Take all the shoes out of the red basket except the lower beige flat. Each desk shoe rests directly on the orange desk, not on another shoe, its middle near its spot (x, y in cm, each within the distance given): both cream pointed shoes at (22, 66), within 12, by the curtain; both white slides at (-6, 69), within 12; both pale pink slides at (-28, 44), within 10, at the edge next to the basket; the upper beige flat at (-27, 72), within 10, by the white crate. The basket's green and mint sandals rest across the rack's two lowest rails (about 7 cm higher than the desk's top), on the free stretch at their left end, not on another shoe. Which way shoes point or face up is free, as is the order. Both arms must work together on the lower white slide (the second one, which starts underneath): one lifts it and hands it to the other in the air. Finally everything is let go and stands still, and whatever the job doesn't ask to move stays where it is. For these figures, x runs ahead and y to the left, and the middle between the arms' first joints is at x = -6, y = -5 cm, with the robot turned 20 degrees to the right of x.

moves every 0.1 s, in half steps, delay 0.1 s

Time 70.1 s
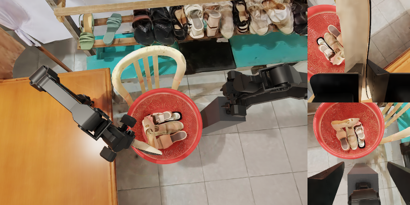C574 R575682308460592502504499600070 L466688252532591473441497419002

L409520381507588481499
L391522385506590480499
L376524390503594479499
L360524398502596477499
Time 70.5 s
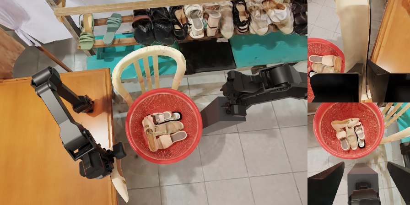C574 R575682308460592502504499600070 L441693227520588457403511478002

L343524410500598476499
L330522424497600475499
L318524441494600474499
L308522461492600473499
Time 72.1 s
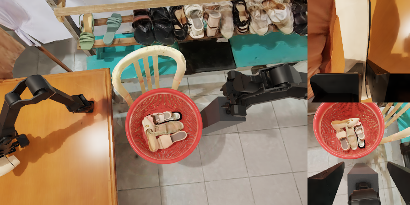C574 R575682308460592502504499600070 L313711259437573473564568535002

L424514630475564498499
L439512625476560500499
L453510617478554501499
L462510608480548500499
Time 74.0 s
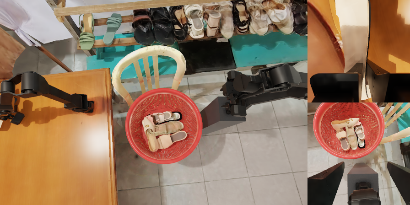C574 R575682308460592502504499600070 L298719298427568502565570471001

L501512502499502498526
L498502501500502500526
L500500500500500500521
hold
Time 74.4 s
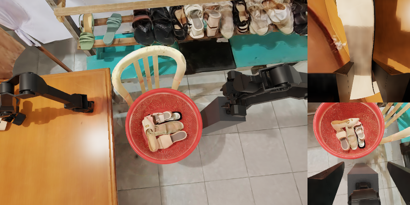C574 R575682308460592502504499600070 L298720298427568502564570470029

hold
hold
hold
hold
L506490499500500500540
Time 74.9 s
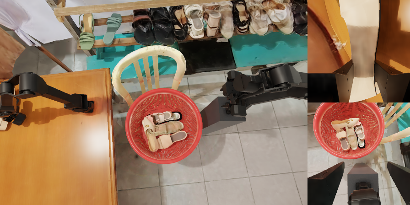C574 R575682308460592502504499600070 L298720298427568502565570470034

L513480500500500500540
L517476499500500500534
L517476499500500500513
L516474497
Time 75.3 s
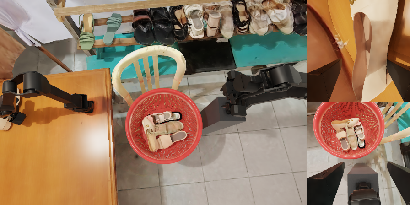C574 R575682308460592502504499600070 L301716298427568502565570470074

L517474499
L517474499
L517476499
L513486500
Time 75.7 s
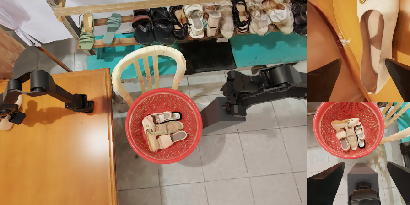C574 R575682308460592502504499600070 L304710297427568502565570470074

L504494500
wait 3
L501500497
L503500483504494498500
L507502468509484496500
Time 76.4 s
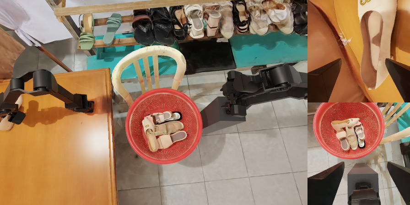C574 R575682308460592502504499600070 L305710297427568502565570471074

L514504454514476496500
L520508438517468494500
L526508424520462495500
L534508416524454495500
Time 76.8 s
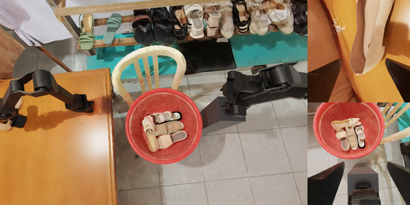C574 R575682308460592502504499600070 L309711286430571494572569493074

L543510407528448494500
L553510400531442495500
L565510393533436496500
L576512392537430498500
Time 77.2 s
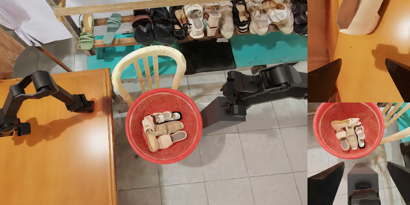C574 R575682308460592502504499600070 L318712267438576482568564536074

L587512393539426499500
L600512396538422502500
L611512402540416506500
L621510409541412507500
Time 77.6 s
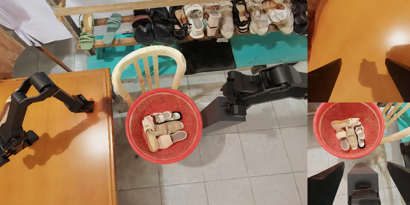C574 R575682308460592502504499600070 L339714245452583471527545585074

L629508418540410510500
L637510430538408511500
L643510442537406514500
L646508454539404517500
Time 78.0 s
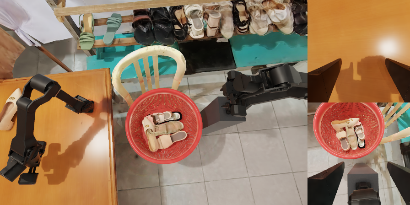C574 R575682308460592502504499600070 L366715231466588467464521591074

L646504467535404519500
L645506484533402520500
L644506497532402521500
L638502507530404521500
